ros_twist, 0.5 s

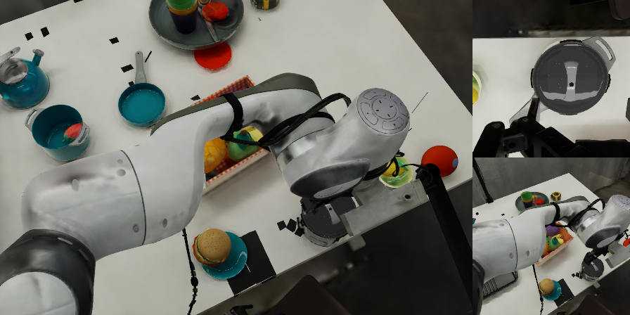R 261 -384 165, 0 1 -100, 16 99 1, 88. Camera 115 -58 1040, 34 -23 -91, -57 -82 0

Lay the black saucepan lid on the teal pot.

twist: {linear: {x: -0.003, y: -0.010, z: -0.099}, angular: {x: -0.02, y: 0.01, z: 0.01}}
gripper: {position: 0.036}
